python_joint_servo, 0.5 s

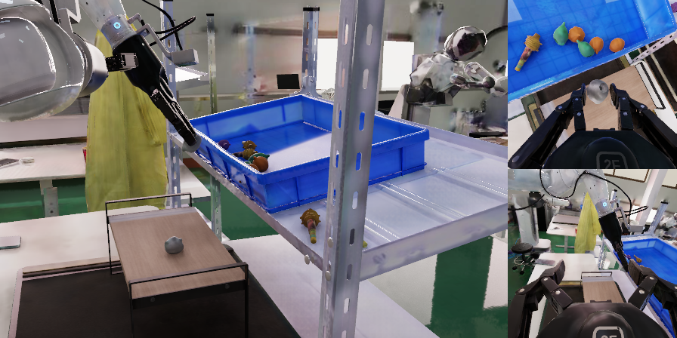R joints 65 -36 -21 76 -42 -82 9, 379 -43 543, 16 98 -12, 98 -14 16, 94. L joints -110 51 64 -77 97 76 -107, 577 136 382, 47 -38 -80, -39 -90 20, 39. Camera 349 -890 620, 32 91 -27, 94 -33 0
right.servo_j([1.127, -0.628, -0.363, 1.318, -0.734, -1.435, 0.154])
right.gripper.move(0.094)
left.servo_j([-1.923, 0.898, 1.122, -1.342, 1.695, 1.321, -1.865])
left.gripper.move(0.039)

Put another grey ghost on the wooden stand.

left.servo_j([-1.657, 0.845, 1.145, -1.347, 1.668, 1.183, -1.658])
left.gripper.move(0.031)
